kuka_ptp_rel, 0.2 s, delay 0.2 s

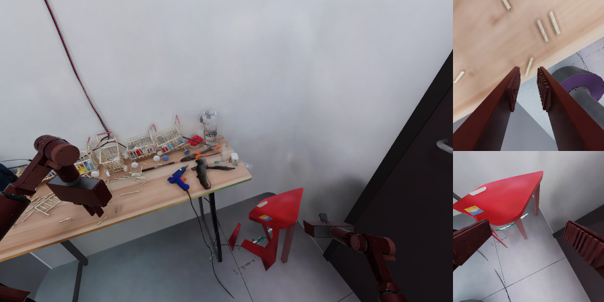R joints 117 -77 -86 -77 16 51 -7, 644 -402 -164, 68 -1 -73, -1 -100 0, 92. L joints 29 65 -60 -86 -45 118 -19, 551 463 55, 1 0 -100, -17 -99 0, 20. Base. Camera 138 -3 647, 79 1 -61, 1 -100 -1

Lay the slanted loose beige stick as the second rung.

L: PTP_REL {A1 0.43, A2 -1.53, A3 2.02, A4 0.00, A5 -1.62, A6 -2.40, A7 6.57}
L: GRIP(20.7)
